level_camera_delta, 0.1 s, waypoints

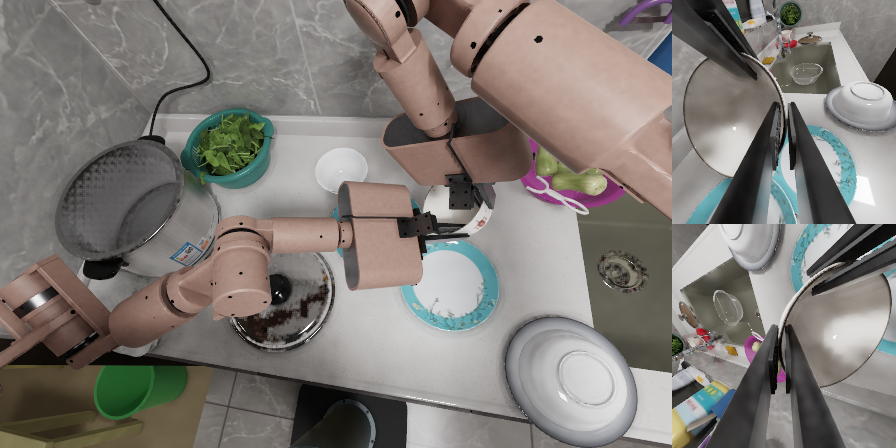R 163 451 230, 48 87 -8, -82 48 30, 5. L 121 486 191, 89 43 14, 8 14 -99, 6. Camera 684, -13 91 41, 99 14 0

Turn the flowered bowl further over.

R500499500501502500561 L500500500500500500494
